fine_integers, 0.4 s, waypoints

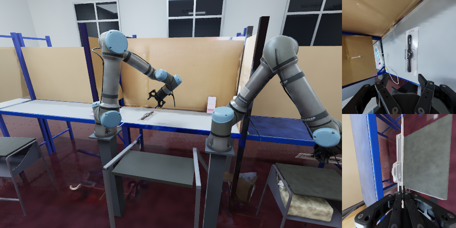R 25 -905 187, 65 -3 -76, -76 4 -65, 4. L 314 147 330, 12 71 -70, -11 -69 -72, 87. Camera -900 -278 731, 91 20 -36, 21 -98 0
2537,-90478,18729,-17711,18594,-6891,356,31354,14716,32968,-23375,1815,-845,8745

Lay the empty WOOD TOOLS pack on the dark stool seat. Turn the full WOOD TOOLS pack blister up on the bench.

3504,-92148,9539,-16324,16953,-8588,0,31344,14724,32960,-23374,1824,-841,8734
